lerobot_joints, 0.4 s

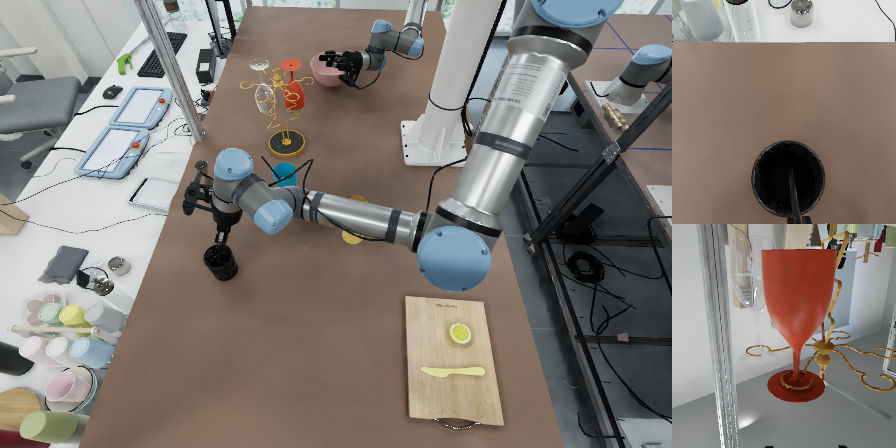R joints 15 -81 111 -149 312 -5, 450 -163 267, 74 59 33, -62 78 -1, 46. L joints -74 -109 -81 -120 -123 -37, 700 610 203, 33 0 -94, -1 -100 -1, 7. Camera 375 1109 1021, 1 -56 -83, -100 -3 1
{"right_j1.pos": 15.5, "right_j2.pos": -81.1, "right_j3.pos": 111.1, "right_j4.pos": -149.5, "right_j5.pos": 312.0, "right_j6.pos": -4.9, "right_grip.pos": 52, "left_j1.pos": -73.7, "left_j2.pos": -108.6, "left_j3.pos": -80.6, "left_j4.pos": -119.6, "left_j5.pos": -123.4, "left_j6.pos": -36.9, "left_grip.pos": 7}

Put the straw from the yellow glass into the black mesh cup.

{"right_j1.pos": 15.5, "right_j2.pos": -81.1, "right_j3.pos": 111.1, "right_j4.pos": -149.5, "right_j5.pos": 312.0, "right_j6.pos": -4.9, "right_grip.pos": 52, "left_j1.pos": -72.1, "left_j2.pos": -109.1, "left_j3.pos": -77.5, "left_j4.pos": -122.7, "left_j5.pos": -122.8, "left_j6.pos": -37.9, "left_grip.pos": 23}
